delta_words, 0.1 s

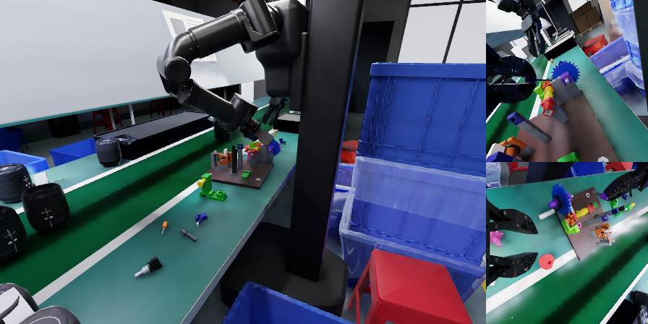R 145 342 1426, -44 82 -37, -64 1 77, 36. L 64 342 1152, 24 53 81, -64 72 -28, 10. Camera 533, 0 38 92, 100 0 0

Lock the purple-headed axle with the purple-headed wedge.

R right 0 tipaway 0 open 1 L right 21 down 6 away 11 tipaway 4 cw 9 tipleft 13 close 10
